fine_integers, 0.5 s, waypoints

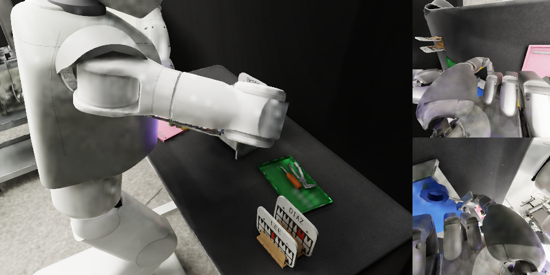R 367 -36 113, -9 7 -99, -78 -63 2, 15, tips -47 -81 194, -45 -104 194, -30 -74 98, -9 -79 96, 11 -86 85. L 274 66 101, -32 -48 -82, 64 53 -56, 0, tips -41 92 187, -44 98 190, -25 80 101, -5 81 94, 14 86 83. Camera -126 -782 819, 40 66 -63, 86 -52 0
36721,-3566,11314,-28044,13407,1772,1539,-4728,-8135,19391,-4496,-10440,19380,-2997,-7402,9809,-894,-7939,9578,1097,-8623,8458,27395,6608,10059,-11631,-26498,9087,0,-4121,9175,18717,-4404,9813,19041,-2513,7979,10100,-460,8138,9367,1361,8611,8316

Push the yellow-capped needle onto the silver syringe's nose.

36605,-3495,11322,-28055,13353,1831,0,-4759,-8081,19422,-4493,-10428,19375,-2997,-7402,9808,-900,-7949,9568,1097,-8623,8458,27070,7243,10346,-11645,-26467,9097,1380,-4352,8817,18986,-4439,9918,19101,-2514,7980,10099,-460,8138,9366,1360,8612,8315
